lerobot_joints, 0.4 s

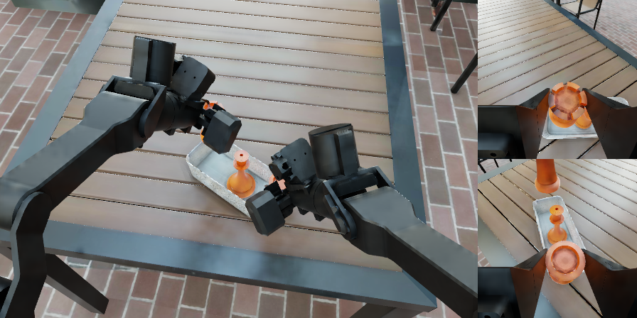R joints 23 100 62 -8 -12 -11, 410 -39 151, 54 45 -71, 63 -77 -1, 37. L joints -12 114 89 -17 18 16, 524 87 207, 63 -45 -64, -58 -81 0, 37. Camera 74 7 728, 55 4 -83, 7 -100 0
{"right_j1.pos": 22.9, "right_j2.pos": 100.2, "right_j3.pos": 61.6, "right_j4.pos": -7.5, "right_j5.pos": -12.1, "right_j6.pos": -11.4, "right_grip.pos": 44, "left_j1.pos": -11.7, "left_j2.pos": 113.8, "left_j3.pos": 89.1, "left_j4.pos": -17.3, "left_j5.pos": 18.0, "left_j6.pos": 16.0, "left_grip.pos": 43}

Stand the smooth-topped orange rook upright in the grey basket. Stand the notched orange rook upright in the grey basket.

{"right_j1.pos": 21.7, "right_j2.pos": 109.8, "right_j3.pos": 72.2, "right_j4.pos": -8.9, "right_j5.pos": -17.1, "right_j6.pos": -16.7, "right_grip.pos": 30, "left_j1.pos": -11.7, "left_j2.pos": 113.8, "left_j3.pos": 89.1, "left_j4.pos": -17.3, "left_j5.pos": 18.0, "left_j6.pos": 16.0, "left_grip.pos": 30}
